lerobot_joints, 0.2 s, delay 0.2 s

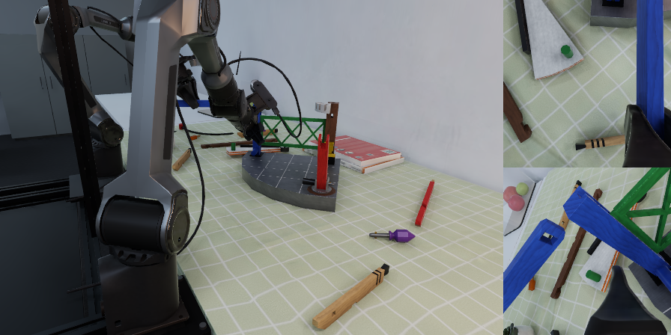R joints 49 108 -64 -2 -18 47, 351 111 134, 58 69 -43, 30 -67 -68, 39. L joints 20 68 -50 -32 65 70, 253 280 176, 39 -36 -85, -66 -75 1, 10. Camera -46 -676 337, 42 84 -34, 89 -45 0
{"right_j1.pos": 49.1, "right_j2.pos": 107.9, "right_j3.pos": -63.6, "right_j4.pos": -2.0, "right_j5.pos": -18.4, "right_j6.pos": 47.2, "right_grip.pos": 39, "left_j1.pos": 19.8, "left_j2.pos": 67.7, "left_j3.pos": -50.3, "left_j4.pos": -31.5, "left_j5.pos": 65.3, "left_j6.pos": 70.3, "left_grip.pos": 10}

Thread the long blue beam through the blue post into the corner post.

{"right_j1.pos": 48.8, "right_j2.pos": 108.4, "right_j3.pos": -62.9, "right_j4.pos": -1.7, "right_j5.pos": -19.5, "right_j6.pos": 47.0, "right_grip.pos": 40, "left_j1.pos": 18.9, "left_j2.pos": 70.0, "left_j3.pos": -49.7, "left_j4.pos": -31.1, "left_j5.pos": 63.7, "left_j6.pos": 71.7, "left_grip.pos": 0}
